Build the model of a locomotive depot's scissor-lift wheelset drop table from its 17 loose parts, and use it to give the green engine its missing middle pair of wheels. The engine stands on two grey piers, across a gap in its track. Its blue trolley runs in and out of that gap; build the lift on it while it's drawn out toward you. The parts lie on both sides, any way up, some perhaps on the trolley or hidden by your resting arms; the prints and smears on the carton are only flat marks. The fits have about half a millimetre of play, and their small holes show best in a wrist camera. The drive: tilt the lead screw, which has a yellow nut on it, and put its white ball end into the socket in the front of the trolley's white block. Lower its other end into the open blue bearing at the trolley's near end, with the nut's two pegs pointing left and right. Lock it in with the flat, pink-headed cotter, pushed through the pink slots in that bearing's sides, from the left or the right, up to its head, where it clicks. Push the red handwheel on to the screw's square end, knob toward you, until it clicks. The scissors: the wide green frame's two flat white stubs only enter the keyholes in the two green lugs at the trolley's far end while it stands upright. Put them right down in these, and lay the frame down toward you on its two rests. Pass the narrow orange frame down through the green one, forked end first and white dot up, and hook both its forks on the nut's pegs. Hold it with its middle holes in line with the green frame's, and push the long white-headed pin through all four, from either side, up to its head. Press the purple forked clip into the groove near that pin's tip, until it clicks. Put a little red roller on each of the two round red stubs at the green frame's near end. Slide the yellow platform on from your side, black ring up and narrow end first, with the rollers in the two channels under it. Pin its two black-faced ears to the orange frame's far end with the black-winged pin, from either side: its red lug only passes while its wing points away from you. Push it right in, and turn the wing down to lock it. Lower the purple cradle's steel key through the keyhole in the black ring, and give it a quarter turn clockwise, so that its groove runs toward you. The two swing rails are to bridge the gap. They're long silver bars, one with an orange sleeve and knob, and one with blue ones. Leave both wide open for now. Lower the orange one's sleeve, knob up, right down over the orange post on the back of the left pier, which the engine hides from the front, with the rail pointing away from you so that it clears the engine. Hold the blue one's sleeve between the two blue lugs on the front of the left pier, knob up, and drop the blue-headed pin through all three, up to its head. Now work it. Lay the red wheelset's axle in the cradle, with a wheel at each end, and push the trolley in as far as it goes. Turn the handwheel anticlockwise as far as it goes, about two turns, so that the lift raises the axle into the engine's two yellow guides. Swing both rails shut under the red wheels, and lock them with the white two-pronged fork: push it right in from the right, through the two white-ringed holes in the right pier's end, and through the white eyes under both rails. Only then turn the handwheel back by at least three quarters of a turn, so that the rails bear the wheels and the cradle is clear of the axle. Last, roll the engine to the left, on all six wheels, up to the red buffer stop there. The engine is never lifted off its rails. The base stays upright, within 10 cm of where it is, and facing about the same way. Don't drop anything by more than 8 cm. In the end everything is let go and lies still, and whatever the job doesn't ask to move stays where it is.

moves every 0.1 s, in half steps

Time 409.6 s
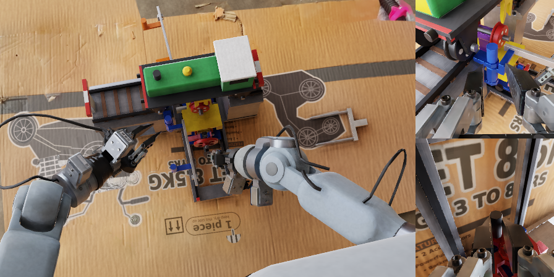C573 R494796328448580530415450484012e596699252 L468754333563546563569503428023e415685202

R499492531e502496523
R499490531e502496523
R502490525
R501492519
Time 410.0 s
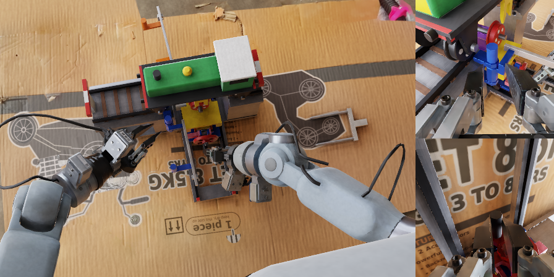C573 R494796330448580529415450485012e596698254 L468754333563546563569503428023e415685202

R503492519
R503490519
R503490519
R501492519
R501492519
R501490519
R501490521
R503490521
R503490521
R502490523
R502490523
R502490525
R500500500500500500490
hold
hold
R501498504
R501498504
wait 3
R519498505504502501490
R540498506506504501490
